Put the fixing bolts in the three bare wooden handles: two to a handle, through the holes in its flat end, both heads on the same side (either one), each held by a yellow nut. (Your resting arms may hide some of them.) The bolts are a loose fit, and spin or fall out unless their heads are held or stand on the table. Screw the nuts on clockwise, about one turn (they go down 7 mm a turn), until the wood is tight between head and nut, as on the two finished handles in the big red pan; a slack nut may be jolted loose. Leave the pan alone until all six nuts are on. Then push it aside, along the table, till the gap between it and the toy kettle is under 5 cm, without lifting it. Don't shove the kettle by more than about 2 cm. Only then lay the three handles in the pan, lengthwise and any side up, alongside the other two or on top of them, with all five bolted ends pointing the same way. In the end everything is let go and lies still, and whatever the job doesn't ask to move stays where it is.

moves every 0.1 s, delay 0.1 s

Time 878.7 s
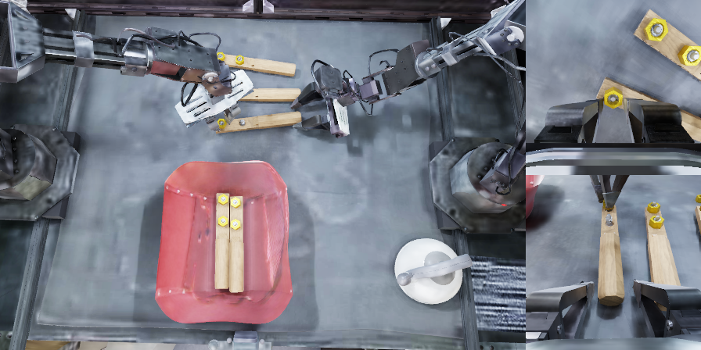C573 R521709344416553489511496401040 L484703341494600504410496457018

L496507499500559501490
L496508499500559501490
L497508499500559501490
L496509498500559501490
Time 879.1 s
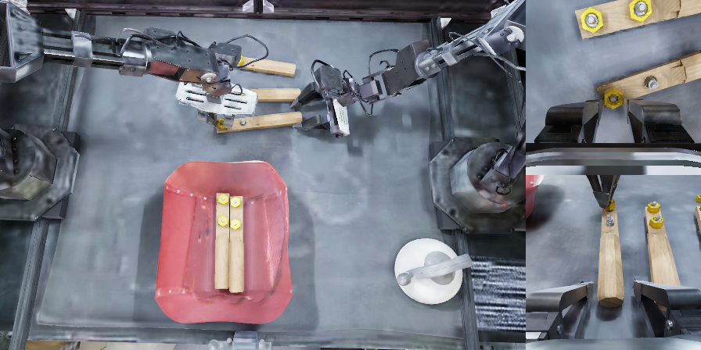C573 R521709344416553489511496401040 L485703340500600508405497532018

L495509498500559502490
L494508498499559502490
L494508498499558503490
L494509498499558503490
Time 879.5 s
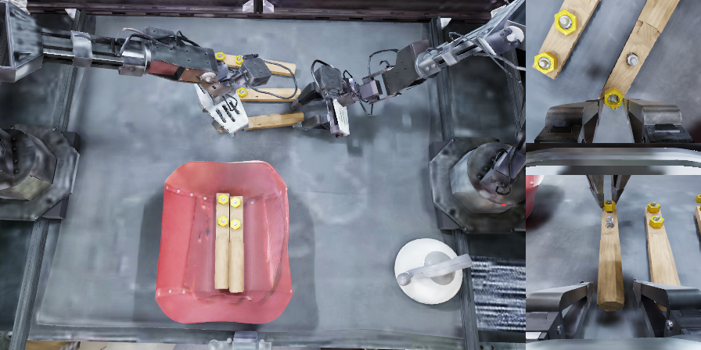C573 R521709344416553489511496401040 L486703338507599508454496589018

L494509498499558503490
L495509499499559503490
L495509499500559503490
L495509500500558503490
